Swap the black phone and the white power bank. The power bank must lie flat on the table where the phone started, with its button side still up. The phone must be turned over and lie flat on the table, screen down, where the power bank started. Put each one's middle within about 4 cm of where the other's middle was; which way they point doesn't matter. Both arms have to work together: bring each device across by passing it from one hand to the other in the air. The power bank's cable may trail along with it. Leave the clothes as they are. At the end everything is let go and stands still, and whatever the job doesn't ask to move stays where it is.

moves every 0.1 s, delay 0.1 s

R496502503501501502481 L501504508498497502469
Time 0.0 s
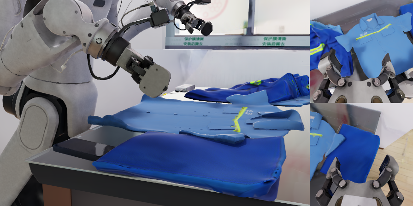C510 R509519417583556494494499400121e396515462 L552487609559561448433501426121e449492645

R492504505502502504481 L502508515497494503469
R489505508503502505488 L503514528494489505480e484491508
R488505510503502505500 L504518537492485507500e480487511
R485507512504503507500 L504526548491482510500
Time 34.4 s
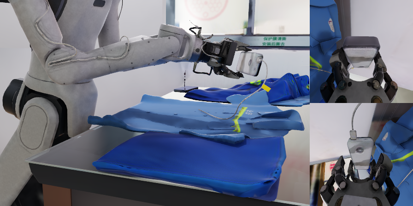C510 R572512512597524509476597501097e435511488 L578513526595524482525403503077e457513589

R518503501e518492489
R515504499500498500500e516493488
R513503499
R508502500
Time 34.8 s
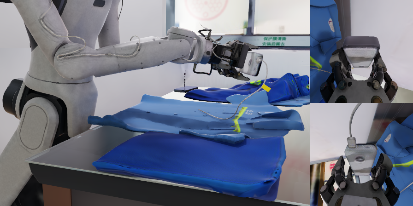C510 R579513512597523512476597501097e442509486 L578513526595524482525403503077e457513589

R503500501
hold
hold
R500500501500500500460
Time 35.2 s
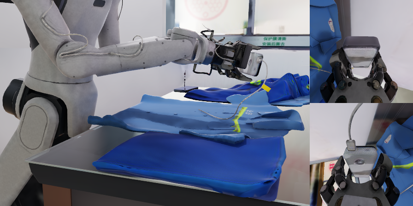C510 R580514512596523512476597500097e443508485 L578513526595524482525403503077e457513589

R500500501500500500460
R500500500500500500460
R500500500500500500460
R500500500500500500460
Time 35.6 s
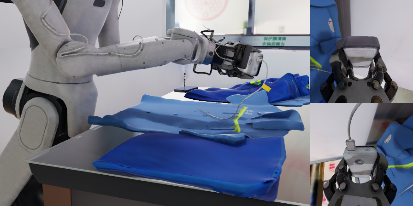C510 R580514512596524512476597500078e443508485 L578513527595524482525403503077e457513589

R500500500500500500460
hold
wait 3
L500500500500500500521
L500500500500500500521
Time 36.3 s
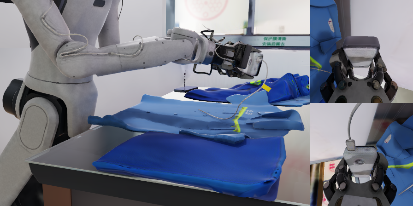C510 R580514512596524512476597500078e443508485 L578513527595524482525403503078e457513589

L500500500500500501518
R501497500 L500503500
R501497500
R500497500 L500502501
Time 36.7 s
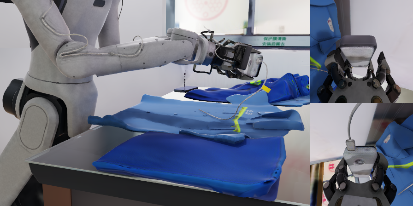C510 R580514512596524512476597500078e443508485 L578512526595524482525403503097e457513589

R500497500
R500498500 L491499504
L482497507
L474496515
L471496523
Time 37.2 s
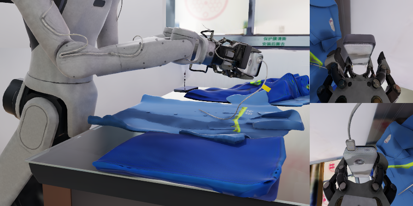C510 R580514512596524512476597500078e443508485 L573511528595524482525403504097e454513591

R499499491e500501488 L477498535
R498499482e499502483 L483499543
R493500474496497501490 L488500543
R487501473494494503490 L489500538
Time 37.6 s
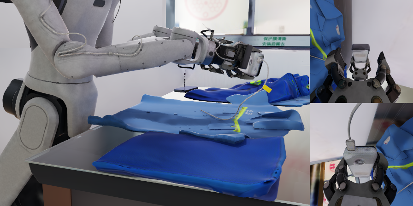C510 R579514508596524513476597499078e442508480 L565509542595524482525403504097e444513602

R479501477490491505490 L492501527e482495515
R473503483487488507490 L495501519e486496508
R467504487485484508490 L497501510
R464504484482482509490 L498500504
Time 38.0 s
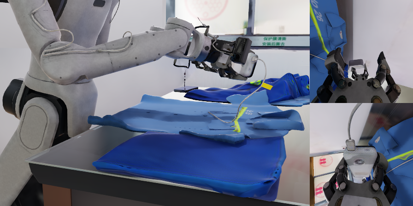C510 R570515502590536525468593481078e438509466 L562509552595524482525403504097e438511608

R463504481481482509490
R464503480481483509490
R464503480481483509490
R464503480481482509490
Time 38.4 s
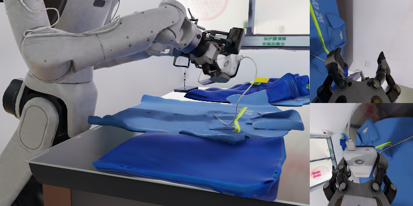C510 R554517497575555537466580450078e436502446 L562509553595524482525403504097e437511608

R463504479481482509490
R462505477481482509490
R460506476482482508490
R460507476482482508490e493468473
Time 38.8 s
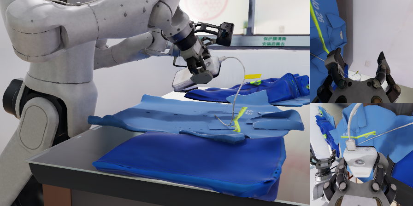C510 R537519491555574539475559423078e435488429 L562509553595524482525403504097e437511608

R457509475482481508490
R455510476483481508490
R452512474484481508490
R450513474484480507490
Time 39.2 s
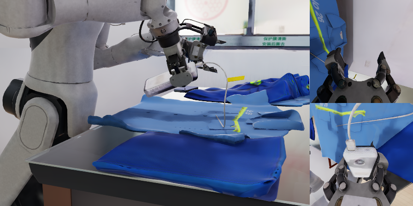C510 R518523483534588533496536407078e431476419 L562509553595524482525403503097e437511608

R448515472485480507490
R446516473486480507490
R445517472487480507490
R444518473488480507490
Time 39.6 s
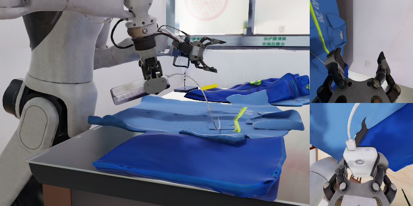C510 R496529474516596521525517405078e423468414 L562509553595524482525403503097e437511608

R445519473488481507490
R444519474488481507490
R448520477489483506490
R452521479490485506490e477488496
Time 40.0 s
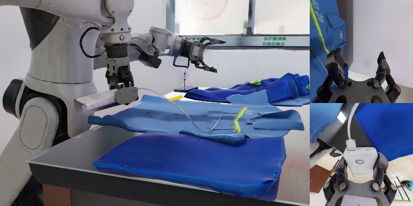C510 R474536464503600507552504415078e412464410 L562509553595524482525403503097e437511608

R465530485493490505490e487495498
R478538489495494503490
R488539495498498503490
R492537499
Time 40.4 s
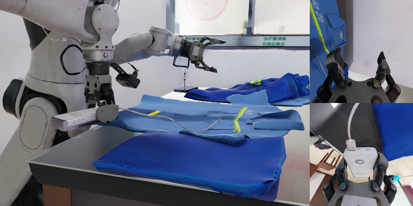C510 R463548459499600497564499423078e408463410 L562509553595524482525403503097e437511608

R497528499
R497520499
R498510498
R499504498
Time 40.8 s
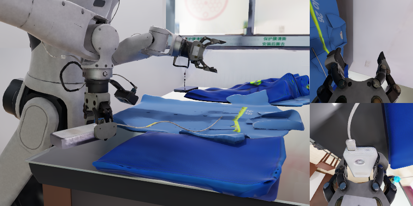C510 R462558459497600498564500424078e409466411 L562509553595524482525403503097e437511608

R499502498
R499502498
R499502498
R499502498
R499501498
hold
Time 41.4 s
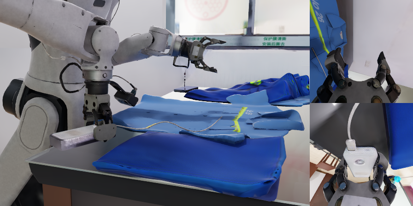C510 R461558458497600497564500423078e409467411 L562509553595524482525403503097e437511608

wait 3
R500505500
R499510500
R498513501499500501490
R498513501
R499511501
